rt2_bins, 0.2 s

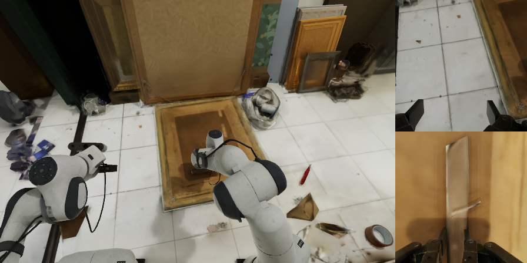R 544 -127 48, -2 -3 -100, -98 -20 2, 26. L 349 370 412, 48 2 -87, 0 -100 -2, 88. Camera -44 -19 1165, 62 -1 -79, 0 -100 1

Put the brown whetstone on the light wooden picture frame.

0 128 128 128 128 128 128 255 128 128 128 128 128 128 0
